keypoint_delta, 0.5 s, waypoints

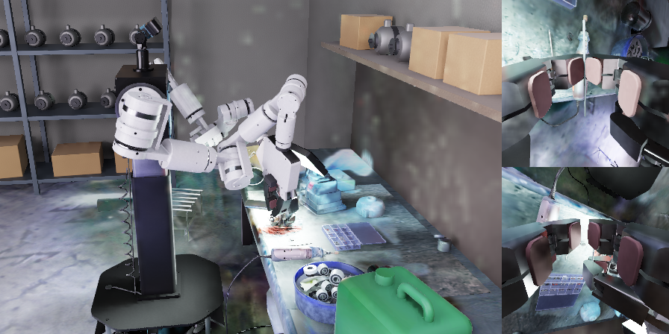R 82 740 1579, -6 93 35, -46 -34 82, 22. L 154 771 1639, 36 75 -56, 18 -64 -74, 13. Camera 914, 0 34 94, 100 0 0

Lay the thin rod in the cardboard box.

R499500500504502497500499504 L471472614467550553493523557
